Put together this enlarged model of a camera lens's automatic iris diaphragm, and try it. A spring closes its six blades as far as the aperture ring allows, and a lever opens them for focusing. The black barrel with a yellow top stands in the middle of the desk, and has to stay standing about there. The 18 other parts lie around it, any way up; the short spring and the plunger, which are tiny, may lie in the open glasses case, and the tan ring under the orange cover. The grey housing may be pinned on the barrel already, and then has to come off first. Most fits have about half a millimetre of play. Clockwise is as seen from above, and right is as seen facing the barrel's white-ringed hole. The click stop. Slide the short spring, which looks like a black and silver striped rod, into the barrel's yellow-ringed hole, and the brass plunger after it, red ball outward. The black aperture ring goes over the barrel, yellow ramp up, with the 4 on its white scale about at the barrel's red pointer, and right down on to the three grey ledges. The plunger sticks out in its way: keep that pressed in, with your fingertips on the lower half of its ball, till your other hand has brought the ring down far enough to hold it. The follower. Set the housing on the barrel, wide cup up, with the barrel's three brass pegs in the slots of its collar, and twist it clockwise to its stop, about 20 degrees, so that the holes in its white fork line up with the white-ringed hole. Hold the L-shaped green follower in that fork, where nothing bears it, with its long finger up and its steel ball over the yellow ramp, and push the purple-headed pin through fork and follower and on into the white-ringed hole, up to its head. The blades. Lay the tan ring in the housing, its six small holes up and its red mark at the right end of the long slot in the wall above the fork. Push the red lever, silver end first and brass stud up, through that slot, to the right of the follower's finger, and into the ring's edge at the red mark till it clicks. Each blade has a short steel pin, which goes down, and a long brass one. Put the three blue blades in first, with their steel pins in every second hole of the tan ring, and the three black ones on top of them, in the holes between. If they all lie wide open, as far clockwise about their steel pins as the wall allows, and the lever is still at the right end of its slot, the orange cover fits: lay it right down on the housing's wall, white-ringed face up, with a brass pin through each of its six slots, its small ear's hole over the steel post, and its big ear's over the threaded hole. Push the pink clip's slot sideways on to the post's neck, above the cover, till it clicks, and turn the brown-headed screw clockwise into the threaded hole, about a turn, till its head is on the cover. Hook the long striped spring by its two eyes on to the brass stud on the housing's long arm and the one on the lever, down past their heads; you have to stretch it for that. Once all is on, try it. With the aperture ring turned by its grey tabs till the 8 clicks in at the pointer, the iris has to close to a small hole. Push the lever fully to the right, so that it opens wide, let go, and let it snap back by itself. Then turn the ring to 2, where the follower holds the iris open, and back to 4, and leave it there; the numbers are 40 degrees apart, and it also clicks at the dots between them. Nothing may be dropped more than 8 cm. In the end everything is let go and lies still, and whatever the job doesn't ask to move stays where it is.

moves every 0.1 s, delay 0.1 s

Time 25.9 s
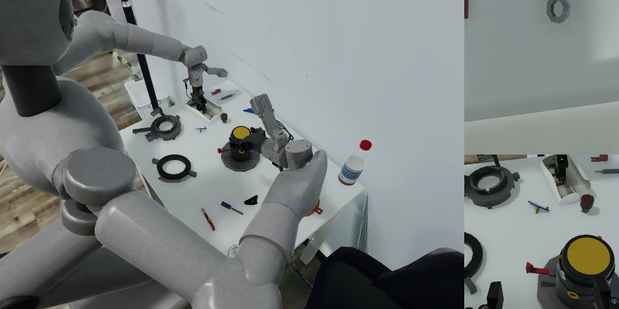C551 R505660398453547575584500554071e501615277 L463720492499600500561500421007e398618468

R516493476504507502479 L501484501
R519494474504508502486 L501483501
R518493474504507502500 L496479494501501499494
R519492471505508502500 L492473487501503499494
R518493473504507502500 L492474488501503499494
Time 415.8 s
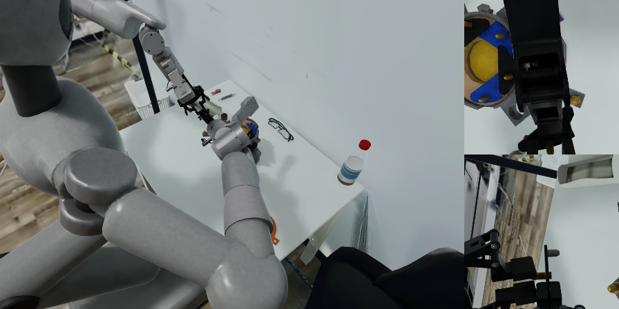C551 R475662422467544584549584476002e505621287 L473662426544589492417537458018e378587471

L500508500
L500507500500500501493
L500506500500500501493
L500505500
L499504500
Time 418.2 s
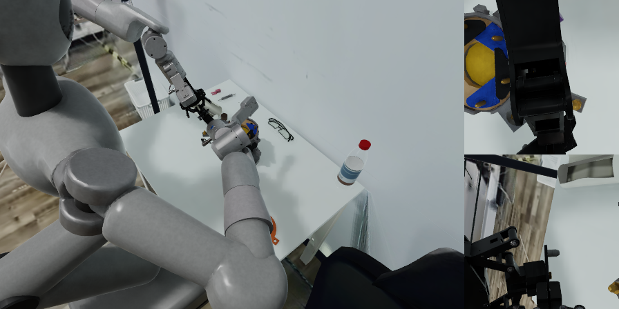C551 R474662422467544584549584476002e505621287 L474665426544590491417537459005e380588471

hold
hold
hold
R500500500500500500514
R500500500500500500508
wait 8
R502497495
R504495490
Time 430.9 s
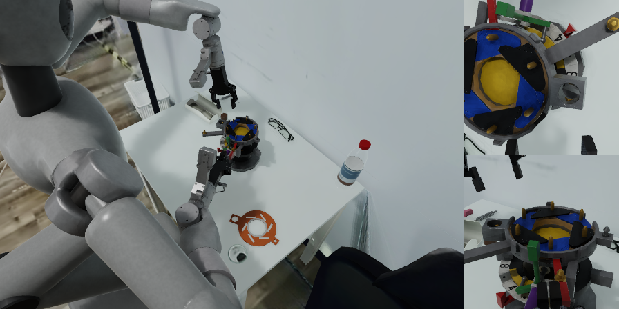C551 R492677392535509593594497465002e492625268 L493670441522591466409532527050e403589464

R494508499 L486493504486487498500
L485493505486487499500
L485493505486488499500
L485493505486488499500
L486494505487487499500
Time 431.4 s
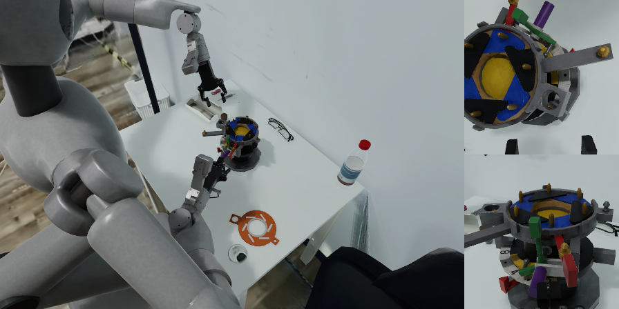C551 R490681392538510592592501462002e491630270 L484668443532580450407536497050e388593470

L486494505487487499500
L485493504486487498500
L485493505486487498500
L485493505487487499500
L485494506487487499500
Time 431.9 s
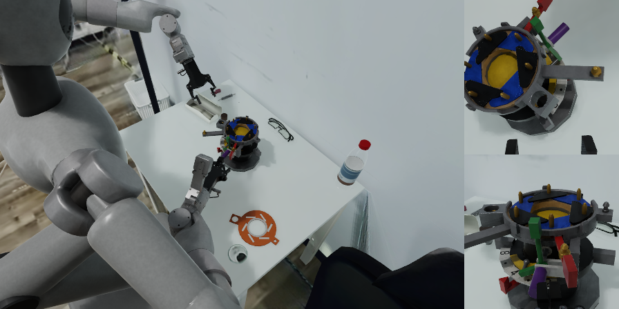C551 R490681392538509592592501462002e491630270 L476665445547565441412532466050e372598473

L485494505486488499500
L484495506486488500500
L484496506487487500500
L483497506487487499500
L482497505486487500500
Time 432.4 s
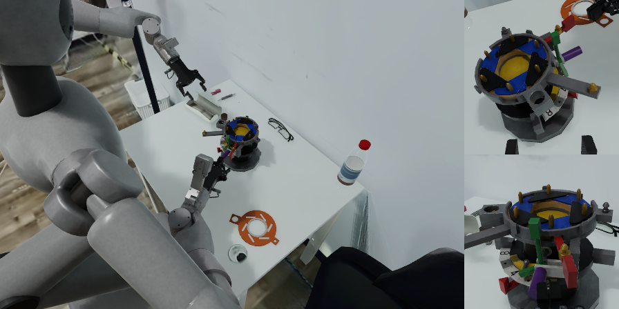C551 R490681392538509592592501462002e491630270 L469662448562549439423521440050e357602472

L490499503492493500500
L492499502494494500500
L491497503492492500500
L489499504492492500500
L494500502495496500500
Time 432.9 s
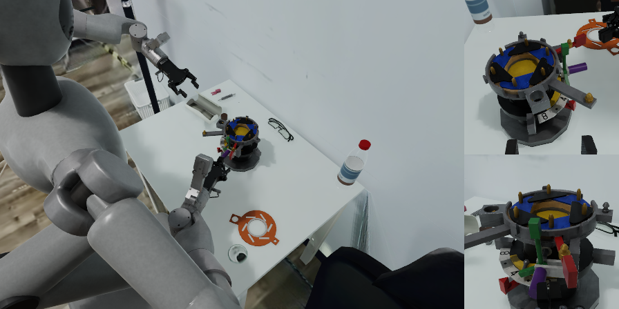C551 R490681392538509592592501462002e491630270 L463661450572539442434510426050e347604469

L495499501496497500500
L495498501496496500500
L494499501495495500500
L494499501495495500500
L494500502495496500500
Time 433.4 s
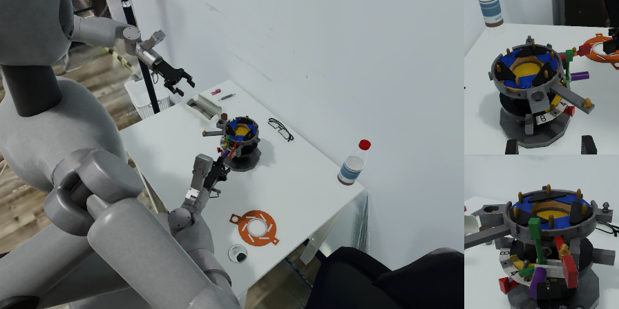C551 R490681392538509592592501462002e491630270 L460660451576534445440504420050e342605467

L495500501496497500500
L498500500
hold
hold
hold
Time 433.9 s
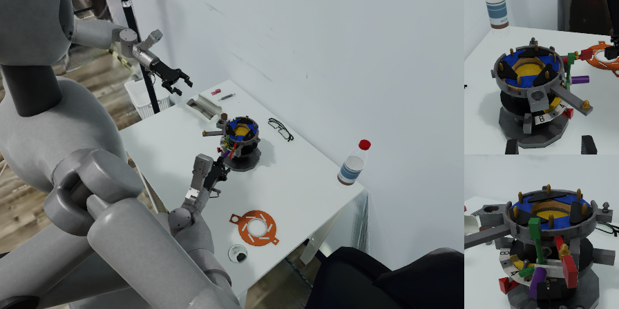C551 R490681392538509592592501462002e491630270 L458660452578531446443500418050e340605466

R502501507
R504502513
R504501510
R504500509
R505501509
R505500509
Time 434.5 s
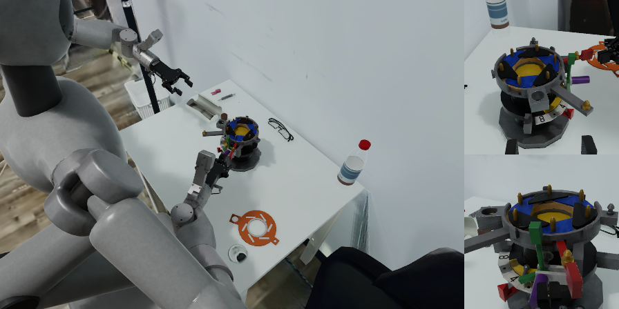C551 R491682396538510592592501461002e492632273 L459660452578531446443500418050e340605466

R503500505
R504500502
R505500500
R506499499
R507500498
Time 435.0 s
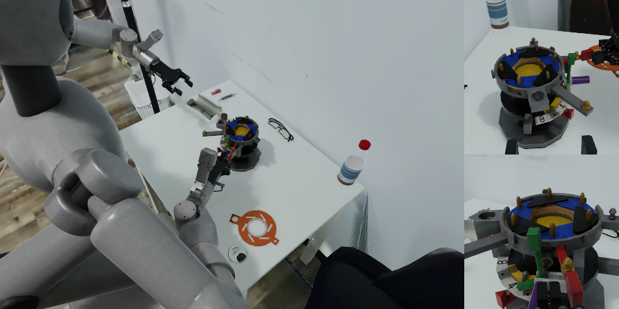C551 R493682398538510592592501462002e493633274 L459660452578531446443500418050e340605466

R507500498
R507500498
R505500498
R504500499
R502500500
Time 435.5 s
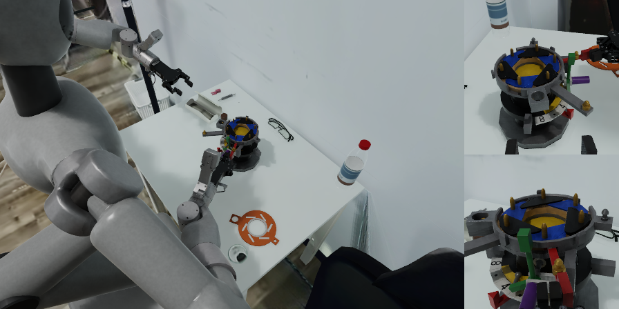C551 R495682397538510592592501462002e493632273 L459660452578531446443500418050e340605466

R502500499
R502500499
R502500499
R502500500
R502500500
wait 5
R502500499
R503500499
R503500499
hold
hold
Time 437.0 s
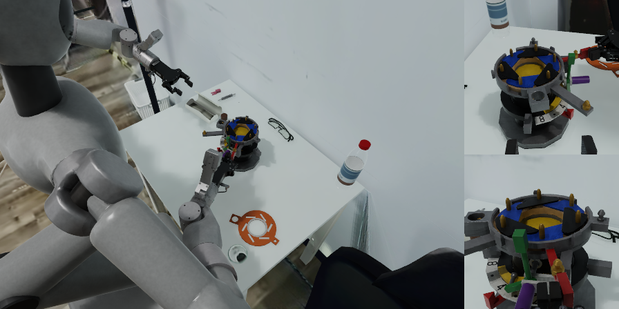C551 R496682397538509592592501462002e493632273 L459660452578531446443500418050e340605466

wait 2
R496500501
R491500502
R486499493
R482499483
R492505475495498501540
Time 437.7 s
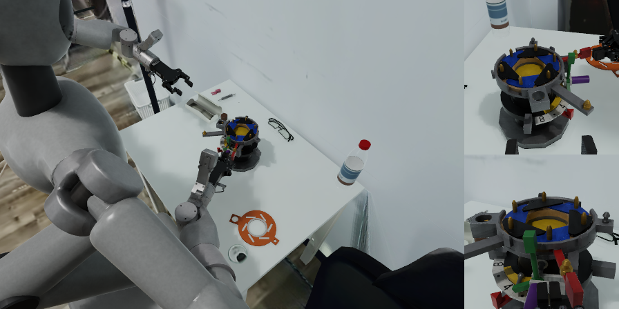C551 R493681395538508592592500462002e492631272 L459660452578531446443500418050e340605466

R500509472490496502540
R511510474486495501537
R517510479484494500518
R521508482484494500508
R522506483484494500500
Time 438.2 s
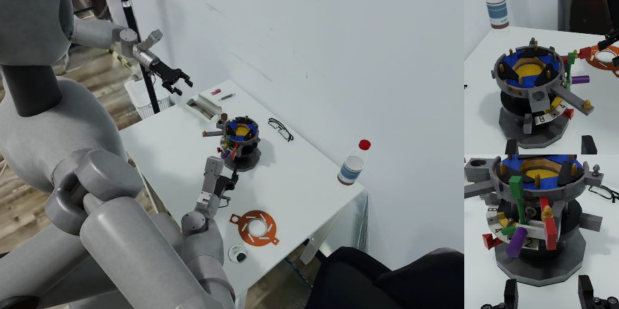C551 R495687383529530591596496471049e489617263 L459660452578531446443500418050e340605466

R521506483484494500500
R521507483484494500500
R521507483485494500500
R522507483485494500500
R522508483484494500500
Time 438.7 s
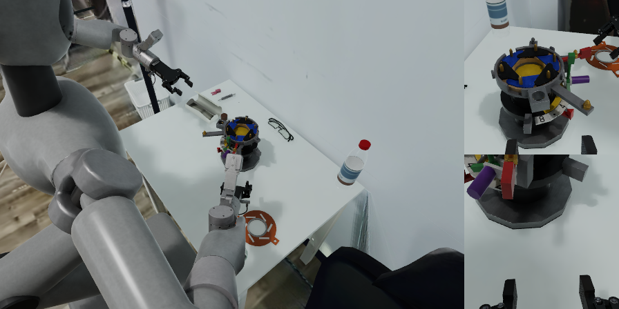C551 R504693374517557580599492485050e485606258 L459660452578531446443500418050e340605466

R522508484484494500500
R522508484484494500500
R521508485485494500500
R520508487485494500500
R519509486484493500500
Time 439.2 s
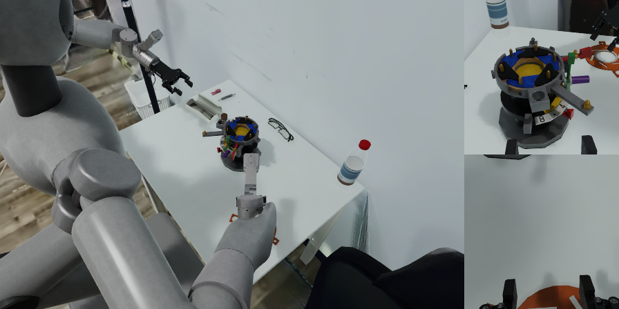C551 R514699363507580560600491500050e486606258 L459660452578531446443500418050e340605466

R519509487485493501500
R519509487485494501500
R518508489486494501500
R514506493489495501500
R512505495491496500500
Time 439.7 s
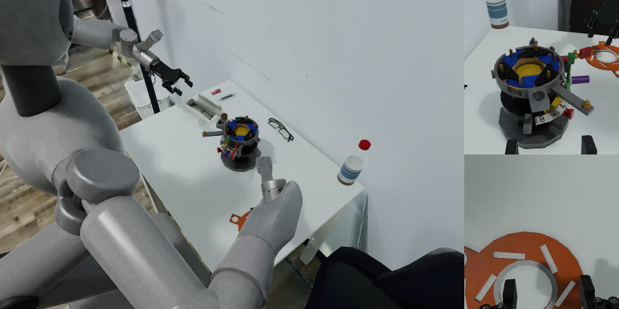C551 R524704354500594535599496513050e492611264 L459660452578531446443500418050e340605466

R506503498495497500500
R503503498496498501500
R504505495494498501500
R505505496495498500500
R503504498496498500500
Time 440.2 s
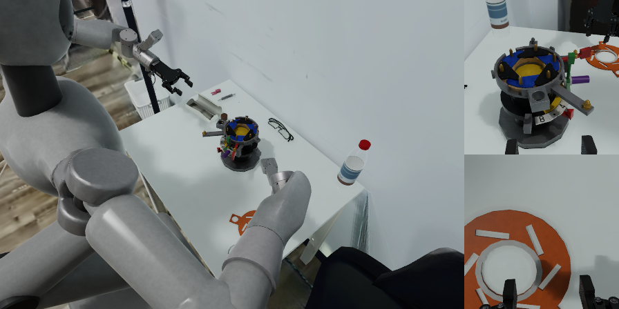C551 R528706352498597525598498518050e495613268 L459660452578531446443500418050e340605466

R502503497496498501500
R503503498496498501500
R504504497496498500500
R502503498497498500500
hold
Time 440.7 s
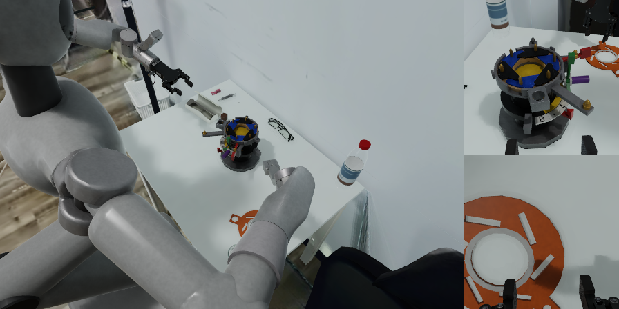C551 R530707349497598518598500521050e497614271 L459660452578531446443500418050e340605466

hold
R498502501
R498502501
hold
hold
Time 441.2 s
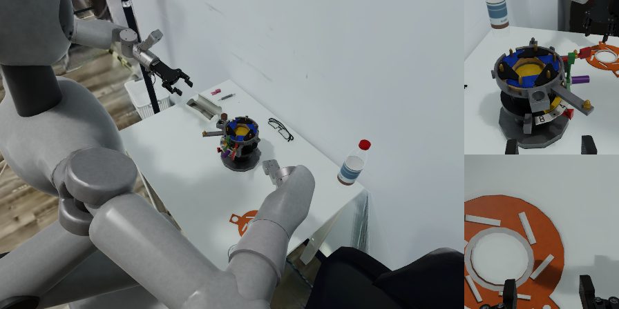C551 R530707350496598517598500522050e498615272 L459660452578531446443500418050e340605466

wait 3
R500509501500500500495
R500517503500500500495
R497516502
R497513502
R498512502
R498511502
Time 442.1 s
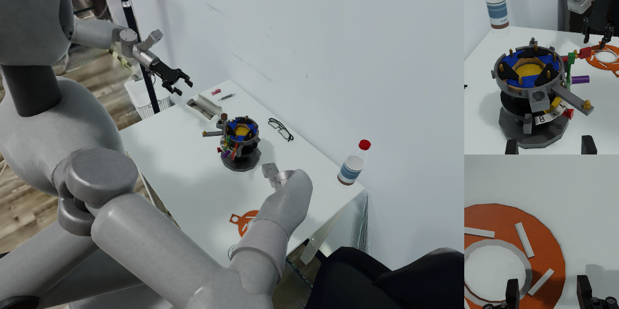C551 R530713351497599517598499522046e499617274 L459660452578531446443500418050e340605466

R498509502
R499506501
R498505501500500500494
R499506501500500500494
R498507501
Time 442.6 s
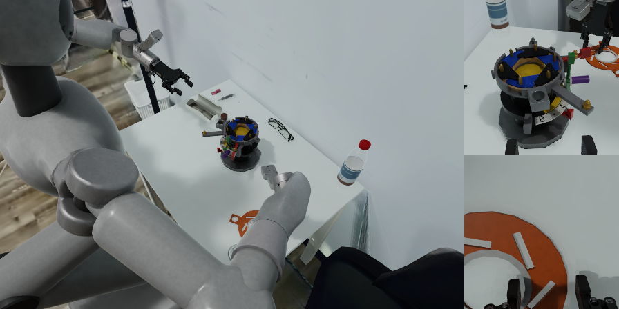C551 R530716352497599517598499522043e499618275 L459660452578531446443500418050e340605466

R499505500
R498504500
R499504500
R499503500
hold
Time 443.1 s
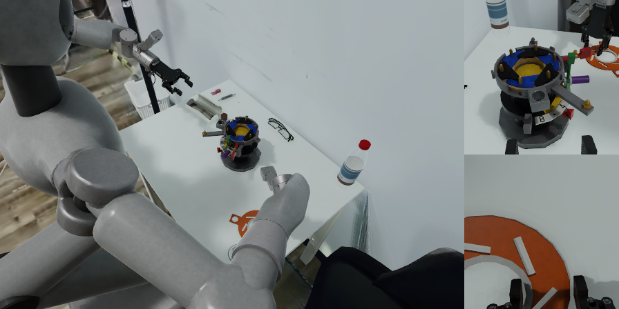C551 R530718352497599517598500522040e499619276 L459660452578531446443500418050e340605466

hold
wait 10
R499501500500500500460
R499501500500500500460
R499502499500500500466
R499502499500500500466
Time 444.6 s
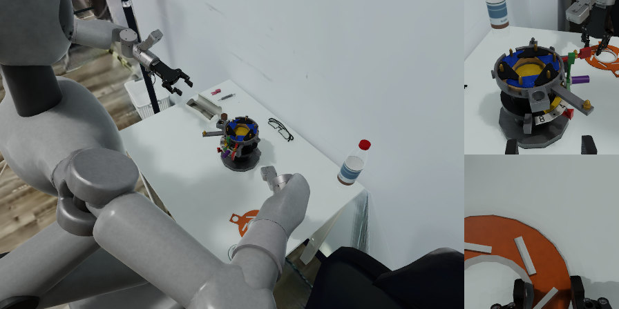C551 R530718352497598517598499521035e499618276 L459660452578531446443500418050e340605466

R499502499500500500466
R499502499
R499501499
R499501499
R499502499
R499502499
R499501499
R499501499
R499502499
R499502499
R499501499
R499501499
R499502499
R499502499
R499492499
R499483499
R495468497
R491458496
R485453502502501501490
R480452510503501502490
